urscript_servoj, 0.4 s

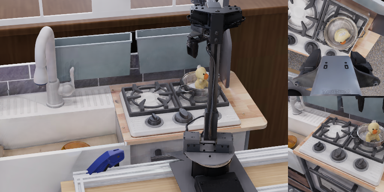R joints -13 11 0 0 78 -37, 330 -68 158, 1 0 -100, 42 -91 0, 55. Camera -904 301 830, 83 -14 -54, -17 -99 0
servoj([-0.2272, 0.1834, 0.0072, -0.0047, 1.3536, -0.6421])
rq_move(3)

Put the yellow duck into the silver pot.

halt
